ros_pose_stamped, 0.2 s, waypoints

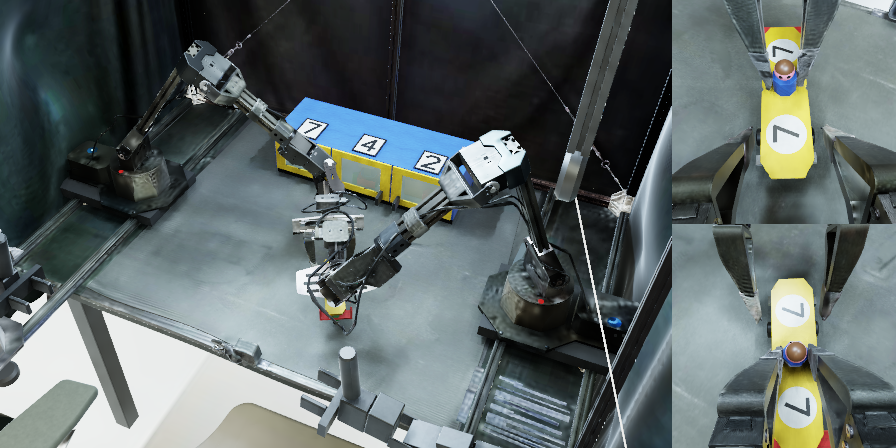R -118 -87 60, 62 34 -70, 47 -88 -1, 18. L -75 -63 40, -72 -39 -58, -48 88 1, 55. Camera -963 -468 1076, 67 30 -68, 41 -91 0
right_pose: {position: {x: -0.1176, y: -0.0868, z: 0.0600}, orientation: {x: -0.895, y: -0.224, z: -0.372, w: 0.098}}
right_gripper: {position: 0.0179}
left_pose: {position: {x: -0.0752, y: -0.0629, z: 0.0398}, orientation: {x: 0.221, y: -0.860, z: 0.112, w: 0.446}}
left_gripper: {position: 0.0550}

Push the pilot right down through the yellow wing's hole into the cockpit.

right_pose: {position: {x: -0.1179, y: -0.0906, z: 0.0547}, orientation: {x: -0.896, y: -0.229, z: -0.369, w: 0.089}}
right_gripper: {position: 0.0006}
left_pose: {position: {x: -0.0741, y: -0.0642, z: 0.0413}, orientation: {x: 0.221, y: -0.859, z: 0.115, w: 0.448}}
left_gripper: {position: 0.0561}
